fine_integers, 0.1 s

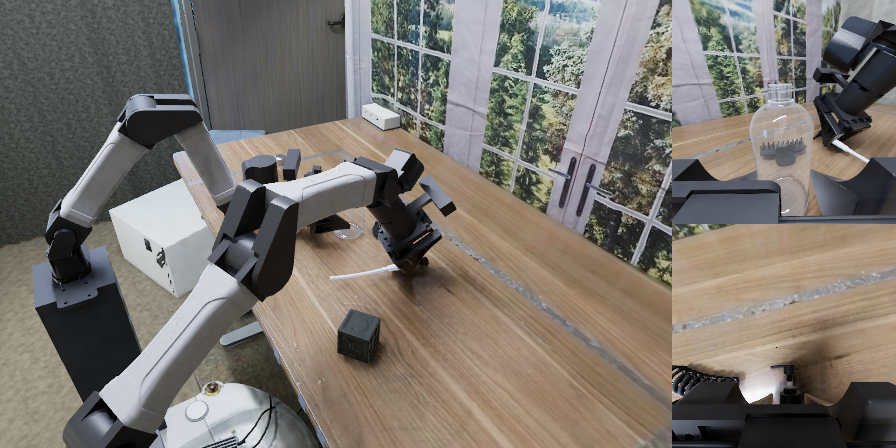R 578 -81 16, 56 -7 -82, -23 -97 -7, 45. L 547 94 45, 83 -55 3, -55 -83 -2, 74. Camera 97 -627 603, 42 71 -56, 86 -51 0
57799,-8062,1634,-29740,3893,-9320,4518,54733,9388,4456,18621,-5814,19241,7400

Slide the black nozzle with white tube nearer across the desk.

57775,-8289,1878,-29793,3867,-9286,4512,54745,9606,3527,18977,-5565,19023,7400
